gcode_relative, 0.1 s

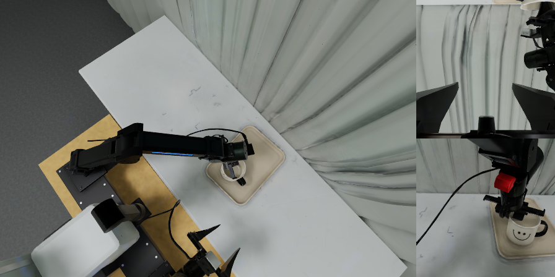R 251 -250 246, 100 3 -7, -3 100 1, 84. L 460 -61 60, 32 -14 -94, 43 90 1, 8. Camera 270 -136 975, 17 21 -96, 78 -63 0

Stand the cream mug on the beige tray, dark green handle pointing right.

T2 G91 G1 X0.3 Y0.0 Z-3.2 A0.0 B0.0 C0.0 S0.0
